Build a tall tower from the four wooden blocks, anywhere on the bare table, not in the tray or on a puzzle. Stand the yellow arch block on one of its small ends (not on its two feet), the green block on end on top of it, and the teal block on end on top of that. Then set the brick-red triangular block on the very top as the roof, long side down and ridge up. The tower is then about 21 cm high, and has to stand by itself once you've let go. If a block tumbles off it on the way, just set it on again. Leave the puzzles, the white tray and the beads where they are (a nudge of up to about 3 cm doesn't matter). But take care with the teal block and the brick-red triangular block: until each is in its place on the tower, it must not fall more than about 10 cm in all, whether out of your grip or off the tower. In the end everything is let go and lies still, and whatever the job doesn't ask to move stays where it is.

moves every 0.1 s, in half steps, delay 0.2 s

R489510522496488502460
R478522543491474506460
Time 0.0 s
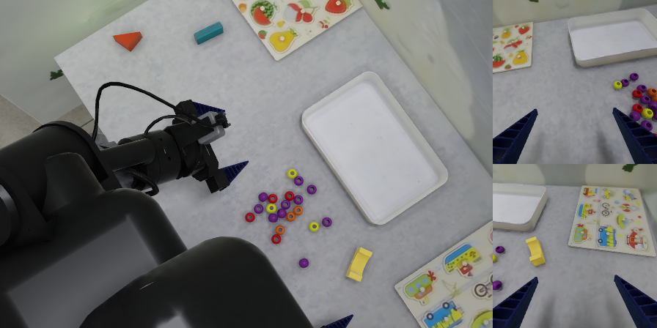C580 R557759218559559555567501426104e471694138 L497759309573559536541505409103e391695254

R467534568488460509462
R462540584486452509481
R478536569488462506493
R494530551492472504500
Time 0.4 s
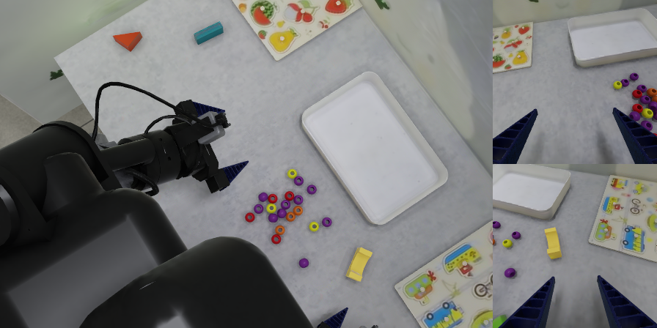C580 R550766230540568562584499446053e483700136 L497759309573559536541505409103e391695254

R498518523495484504500
R501504506
hold
hold
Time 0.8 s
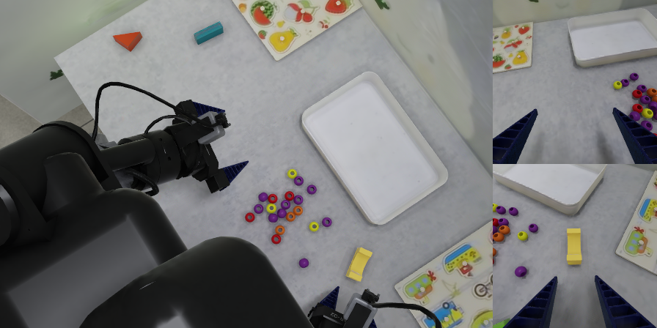C580 R549769237530571564590500457052e495706138 L497759309573559536541505409103e391695254

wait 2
R504508508
R505514516
R506520525
R508524529
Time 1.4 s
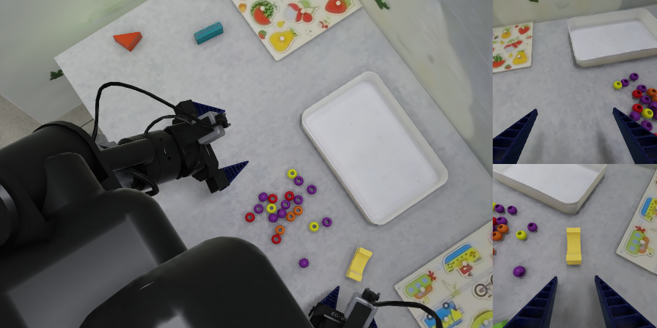C580 R550771238530571564590500457052e497707139 L497759309573559536541505409103e391695254

R510526530
R511528528
R509522522
R507516518
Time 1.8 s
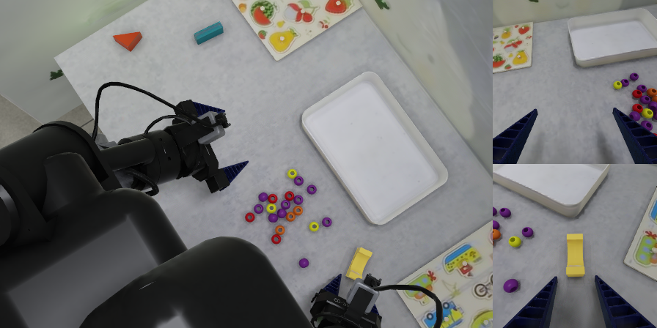C580 R552776244530571564590500457052e498711144 L497759309573559536541505409103e391695254

R503508510
R499502504
hold
hold
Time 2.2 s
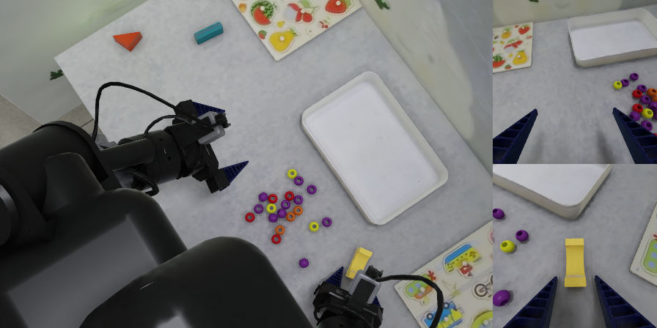C580 R553778245530571564590500457052e499713147 L497759309573559536541505409103e391695254

R499500502500502500460
R499500502500502500460
R497502500500500500474
R498502499500500500488
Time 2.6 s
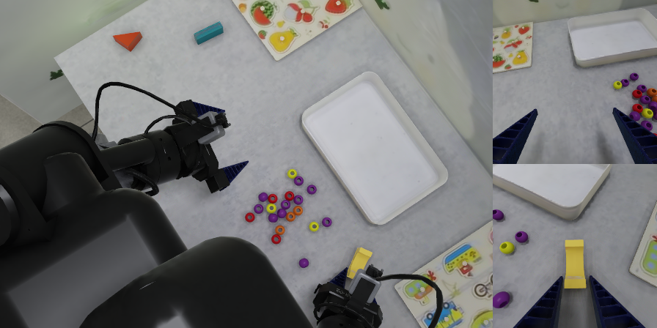C580 R553778246531571563590499457024e499713147 L497759309573559536541505409103e391695254

R498500499500500500488
R500500497500500500488
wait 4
R500488500496508509490
R500476500492518521490
R502466504488530536490
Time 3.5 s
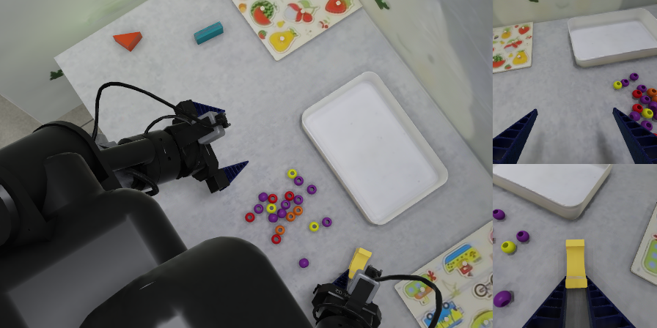C580 R553778245530572563590501456024e499714149 L497759309573559536541505409103e391695254

R504462508485538546490
R505460514486540549490e576530582
R502462517486540549490e591518578
R500470520481536548490
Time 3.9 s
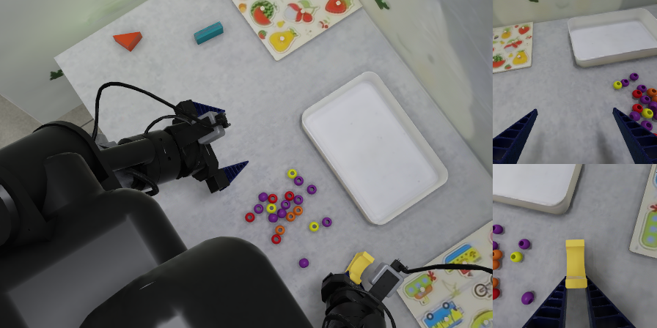C580 R551773244518586547573520435024e503719161 L497759309573559536541505409103e391695254

R494474525483538550490
R490478527484540551490e566492575
R488482526483540552490e596476532
R492486521480538550490
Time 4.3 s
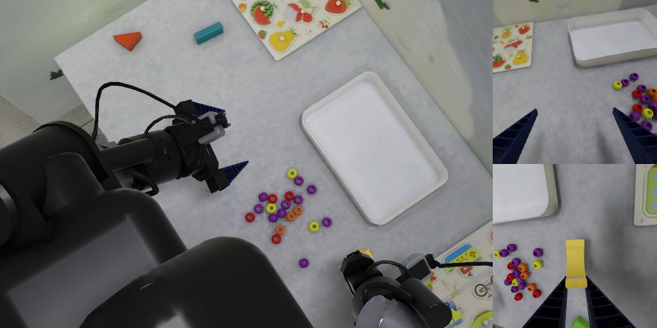C580 R547767249491594532534533412024e521720179 L497759309573559536541505409103e391695254

R489490522480538550490
R485490524482540551490
R488492523482540551490
R488496523482540551490
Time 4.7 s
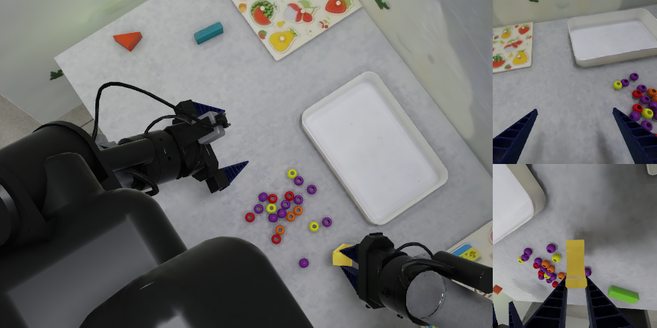C580 R543765253462589526493525403024e535715186 L497759309573559536541505409103e391695254

R484500525482540554490
R491508516486532542490e528482509
R497512508490524530490e530482493
R502512497492510514490
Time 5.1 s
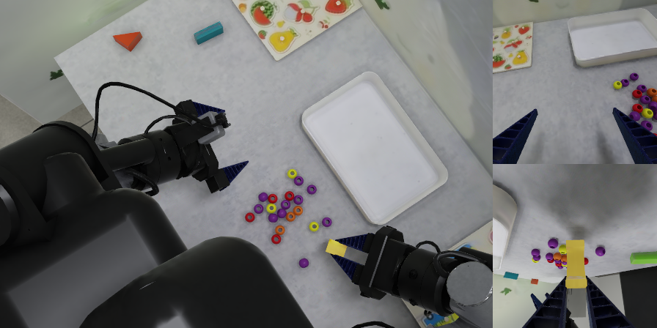C580 R539764258439574530461505408024e540712191 L497759309573559536541505409103e391695254

hold
R502498504
hold
R500498503
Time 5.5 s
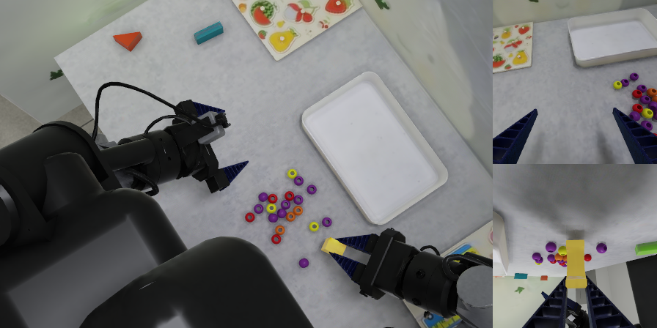C580 R539766257436571530456499410024e543711191 L497759309573559536541505409103e391695254

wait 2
R500502503
R500508500
R498512499
R498512499e518490486
R498512499e522488484
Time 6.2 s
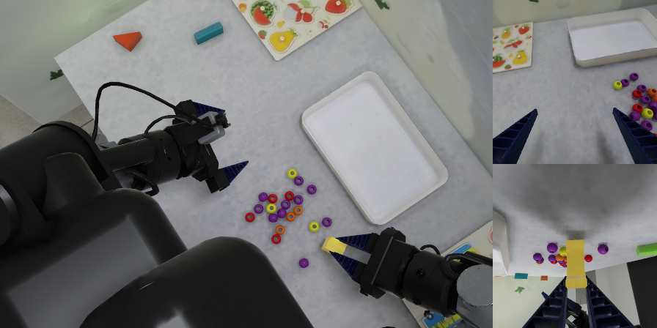C580 R540767257437571530457499410024e544710190 L497759309573559536541505409103e391695254

R502516494
R498512499
R498510499
R497506500e512492494
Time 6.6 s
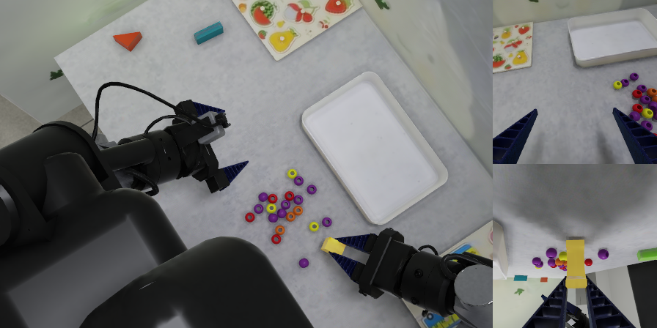C580 R540769257436571530457499410024e546709189 L497759309573559536541505409103e391695254

Re513492492
R502504494
hold
R501504498
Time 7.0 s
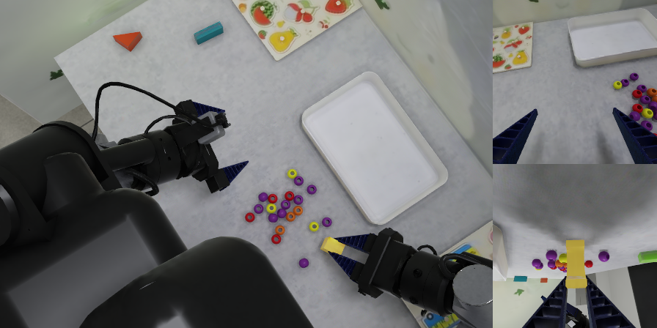C580 R539770258436571530457499410024e547708188 L497759309573559536541505409103e391695254

R500506500
R500506500
R500500500
hold
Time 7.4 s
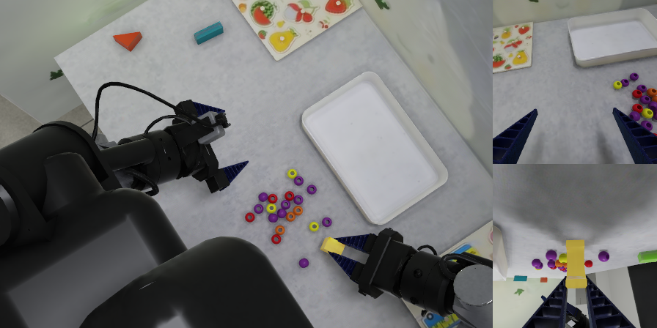C580 R539770258436571530457499410024e548708188 L497759309573559536541505409103e391695254

hold
hold
hold
R498502499500500500528
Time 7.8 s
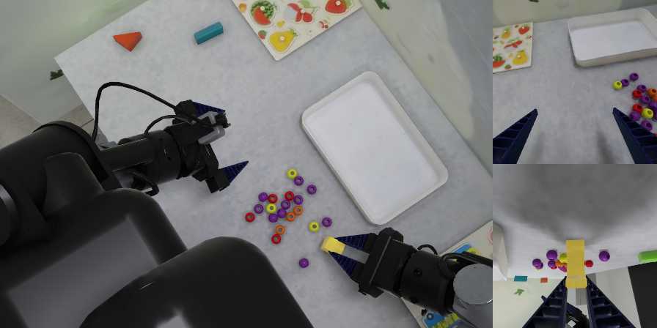C580 R540770258436571530457499410024e548708188 L497759309573559536541505409103e391695254

R500500500500500500528
R500500500500500500519
hold
hold
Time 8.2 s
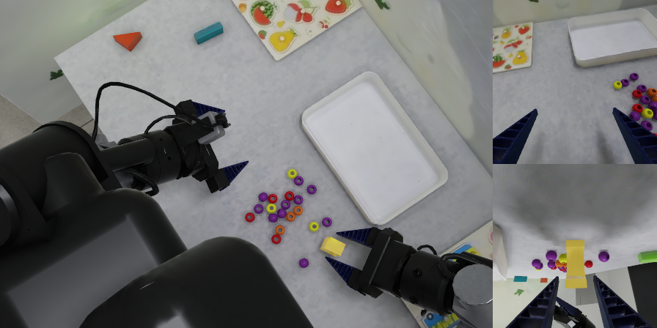C580 R539770258436571530457499410051e548708188 L497759309573559536541505409103e391695254

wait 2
R509490494
R519480492
R530466490
R535458486
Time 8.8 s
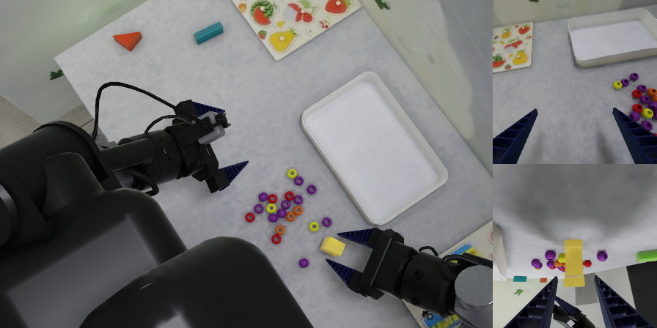C580 R541768256436571530457499410051e549707187 L497759309573559536541505409103e391695254

R531466488e533472482
R523474492e532472484
R510492493
R503498500
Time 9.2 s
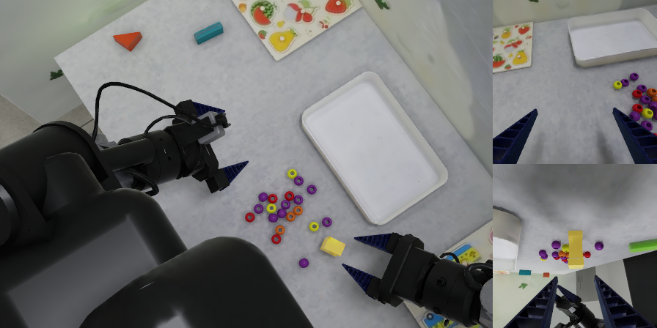C580 R547761254436571530456499410051e553703185 L497759309573559536541505409103e391695254

R500498503
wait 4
R488500493502484497505
R475502486504466495505
R466502479506450492500
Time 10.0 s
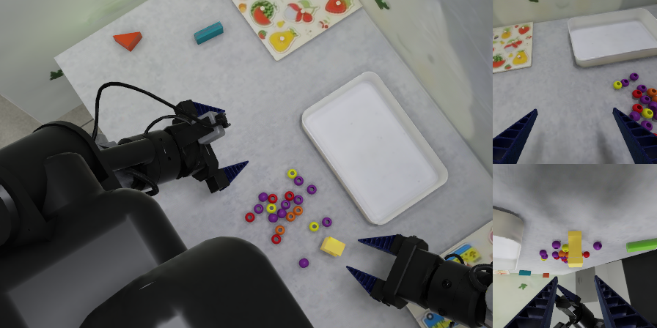C580 R547761253436571528461501408053e555701186 L497759309573559536541505409103e391695254

R459502474506440489500e517476530
R456502472507438488500e518476529
R458504469506436485500
R456502469505436486500
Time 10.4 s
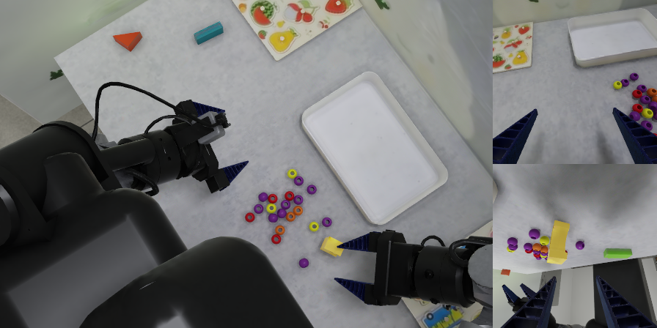C580 R538762248434575504502507400056e557699192 L497759309573559536541505409103e391695254

R455502474507436488500
R458502473507436488500e507482528
R458502473507434488500e510478527
R461504468508434486500
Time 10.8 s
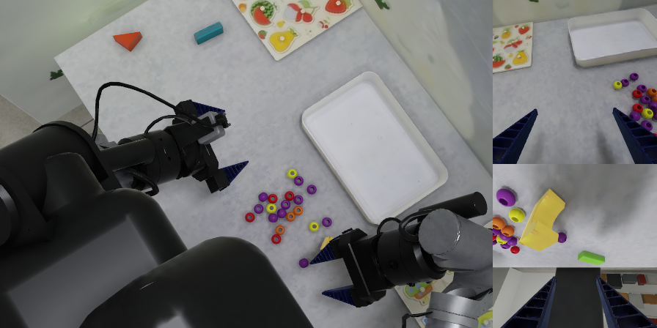C580 R529762242446581479548510413056e557697198 L497759309573559536541505409103e391695254

R457504470507434488500
R456504472507434488500
R458506473508436489500e498480539
R462514471508436489500e500476540
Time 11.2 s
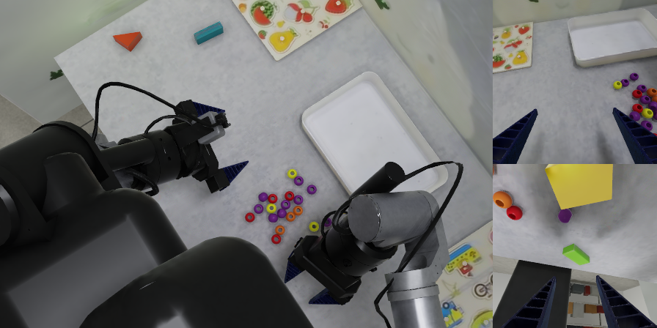C580 R521763235469587463584507446056e556695204 L497759309573559536541505409103e391695254

R473522470508434486500
R481522478504448491500
R495522484502462494500
R502512491502480497500e503480520
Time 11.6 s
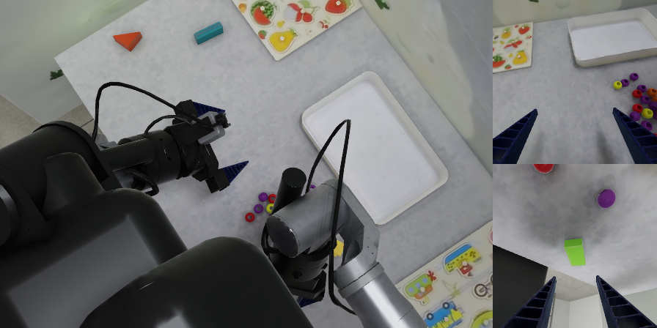C580 R515767230493591459599501487056e555692211 L497759309573559536541505409103e391695254

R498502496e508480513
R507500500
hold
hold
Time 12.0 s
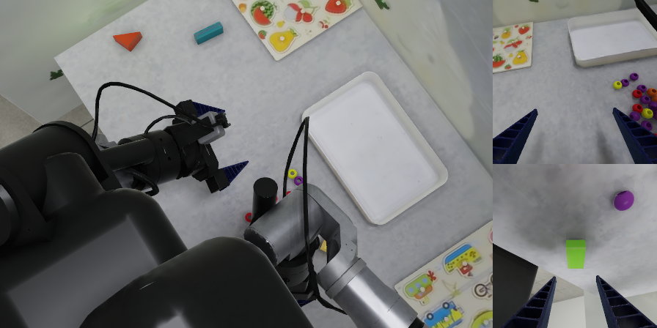C580 R515769229498591459600500495056e554691213 L497759309573559536541505409103e391695254

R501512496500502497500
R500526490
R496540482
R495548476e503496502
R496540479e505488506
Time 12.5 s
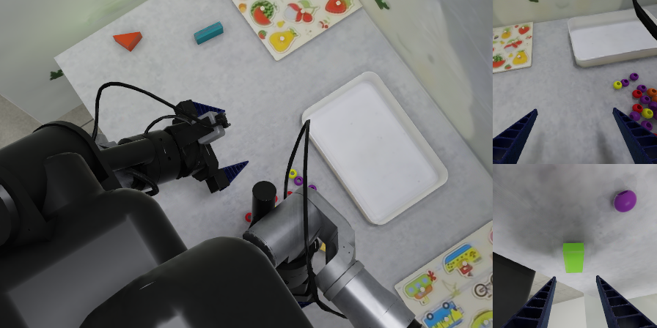C580 R516774228499592460600499495056e554692213 L497759309573559536541505409103e391695254

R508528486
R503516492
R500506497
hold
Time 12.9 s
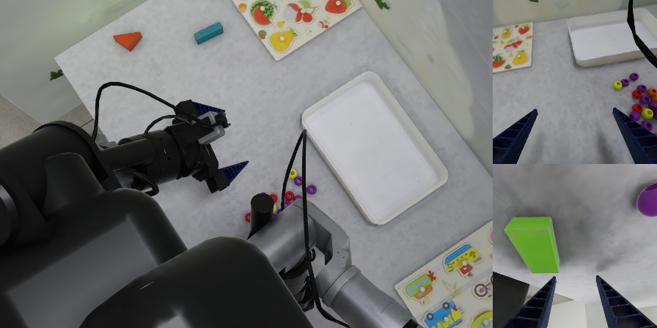C580 R515780225499591459600499495056e554692213 L497759309573559536541505409103e391695254

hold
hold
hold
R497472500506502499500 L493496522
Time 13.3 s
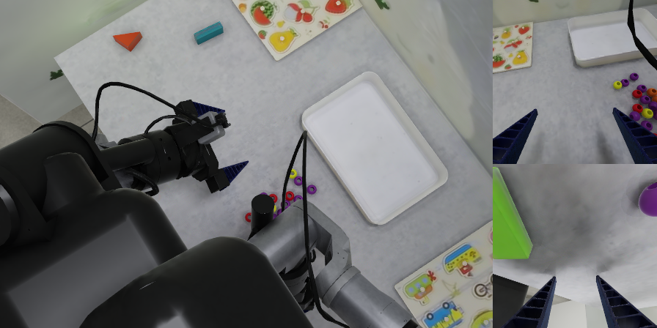C580 R515780225499591459600499494056e554691212 L497759309573559536541505409103e391695255

R498442503510500500500 L488492543
R483432540517498500500 L484490551
R465436574521498498500 L485492546
R449456594523498500500e479464564 L491496528
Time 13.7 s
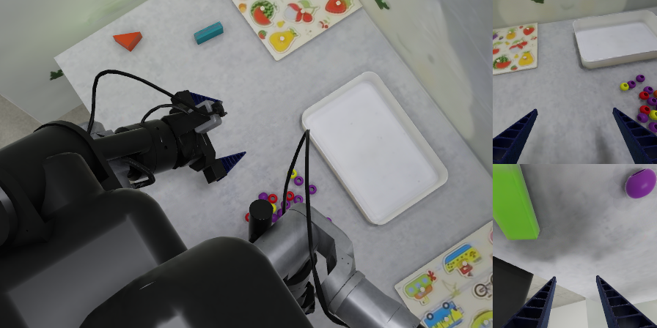C580 R514772227499594465600499493056e556688214 L495758315573559535541504409103e389694259

R449476602523498500500e467468570 L498498509
R468504569517498498500
R481524538511500498500
R493520512
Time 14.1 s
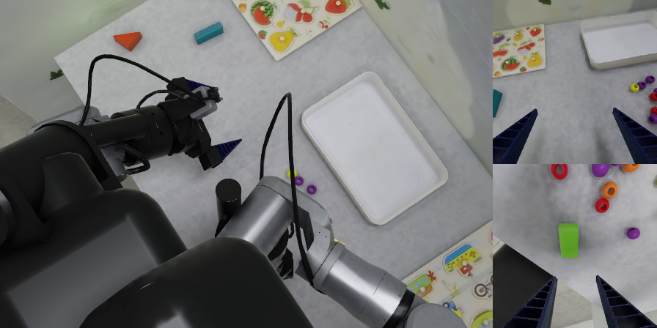C580 R504766246500598481600499495056e552683223 L494757318573559536541505409103e387693264

R497506500
hold
hold
R500514497
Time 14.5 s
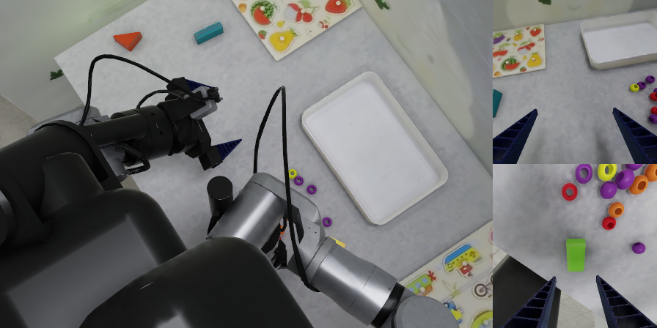C580 R503769247500598482600499494056e550685224 L494757318573559536541505409103e387693264

R499528494500502500500
R500542490
R500550487500504500500
R498542489
R499532492
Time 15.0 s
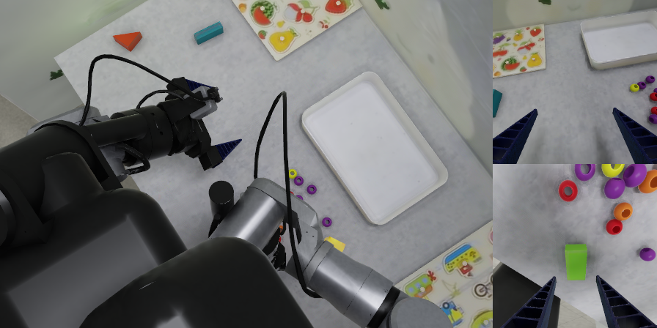C580 R503777246500599483600499493056e549687223 L494757318573559536541505409103e387693264

R500516497
R501504498
hold
hold
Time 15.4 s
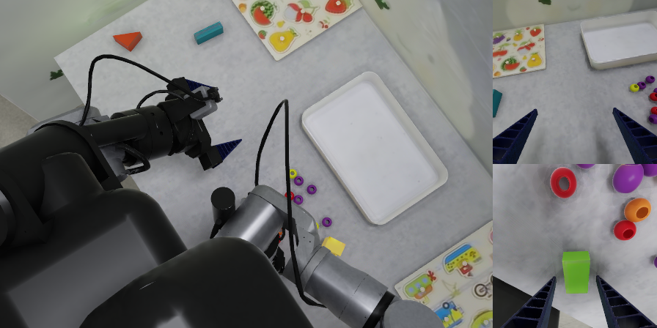C580 R503781245500598482600499492056e548690222 L494757318573559536541505409103e387693264

R500500500500500500461
R500500500500500500461
R500500500500500500475
R500500500500500500488
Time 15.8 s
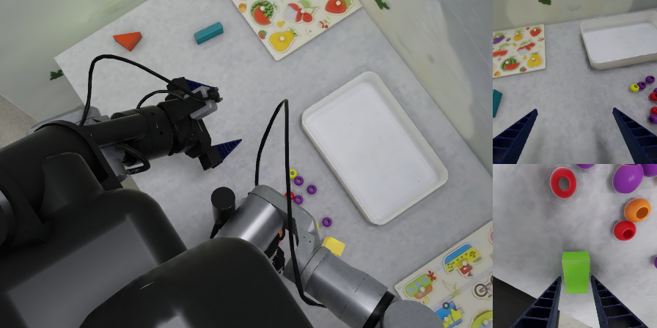C580 R503781245500598482600499492029e549690222 L494757318573559536541505409103e387693264

R500500500500500500488
R500500500500500500488
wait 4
R506470499503500500490
R512438501506500499490
R555428504522500497490
R592430501535500496490
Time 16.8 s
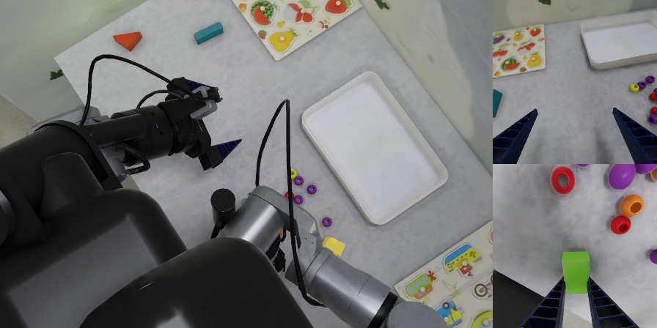C580 R504775245500599484600499492029e553686218 L494757318573559536541505409103e387693264

R602440497545502494490
R594448501553502492490e570462350
R580460493554502495490e546476332
R570466493555502496490
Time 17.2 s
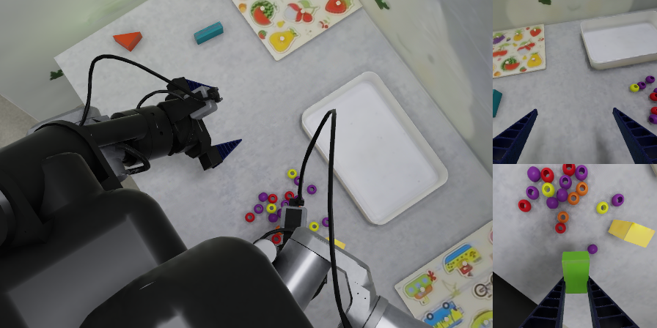C580 R525762247506598517599496490029e567676197 L494757318573559536541505409103e388693264

R562472491554502495490
R556476492552504494490
R551482496552504494490
R547486500552504494490
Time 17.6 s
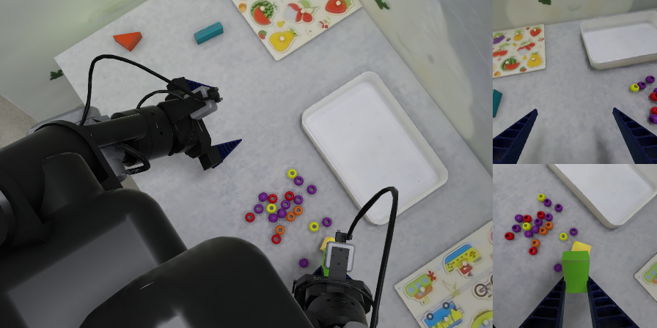C580 R539755248510584553599496487029e570672167 L494757318573559536541505409103e388693264

R526498512551506496490
R505510526551506496490
R483518530554504495490e381614436
R482514527548504496490e373608450
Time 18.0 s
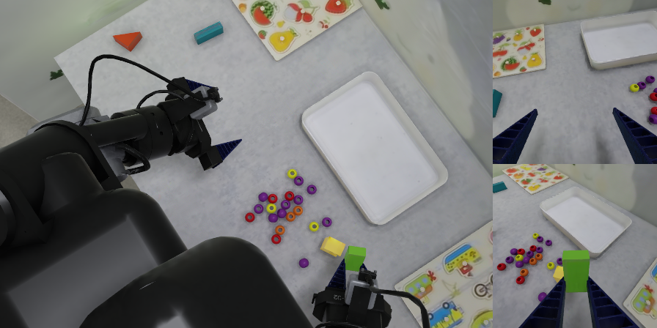C580 R546751254516551585599498483029e556678143 L494757318573559536541505409103e388693264

R484526511535506496490e379588464
R490530503529506494490e406568485
R492532501528504496490e447554510
R492524501518502496490e476532515
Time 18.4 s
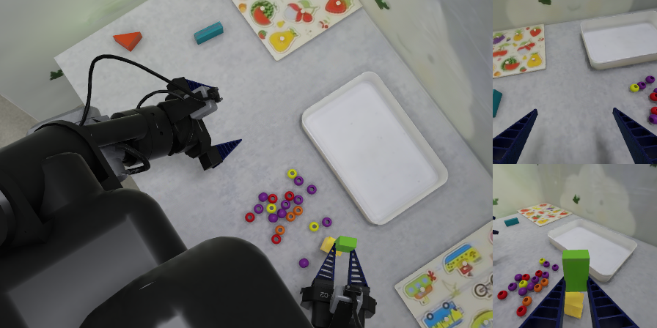C580 R543753259519526595598500481029e540693137 L494757318573559536541505409103e388693264

R491516498507500498490e491514508
R497506498
hold
hold
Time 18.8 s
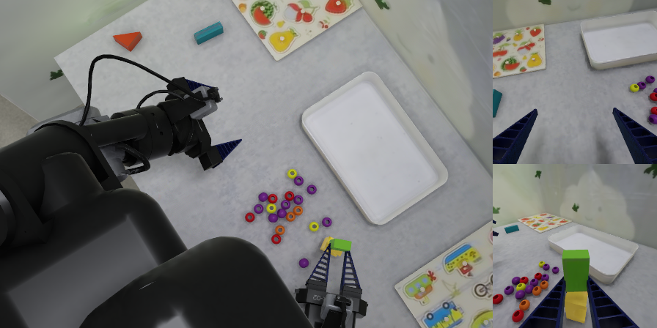C580 R542756259520518596598500480029e535698138 L494757318573559536541505409103e388693264

R500504500
R500508500
R499510502
R499510502
R499510502
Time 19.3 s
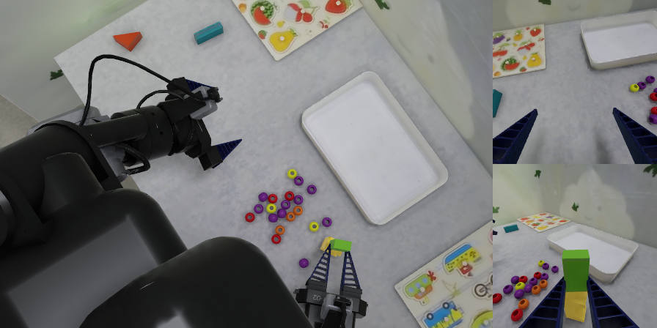C580 R542757259520518596598500480029e536699139 L494757318573559536541505409103e388693264

R500510500
R500510500
R499510502
R499510502
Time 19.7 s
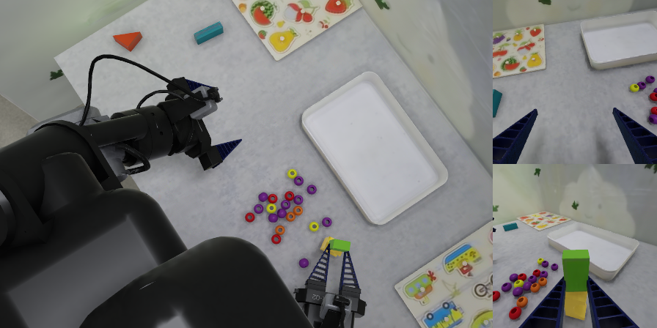C580 R542759259520518596598500480029e536700140 L494757318573559536541505409103e388693264

R499510502
R499510502
R499508502
R500504500
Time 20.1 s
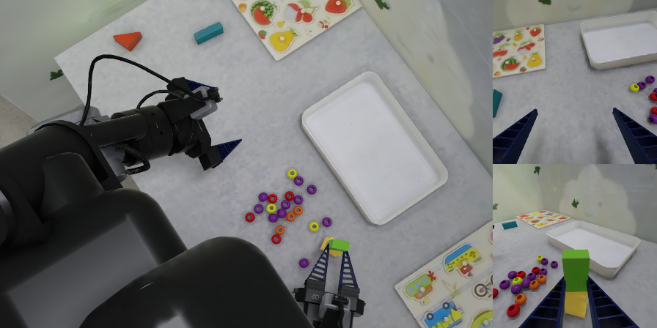C580 R542761259520518596598500480029e536701141 L494757318573559536541505409103e388693264

hold
hold
hold
hold
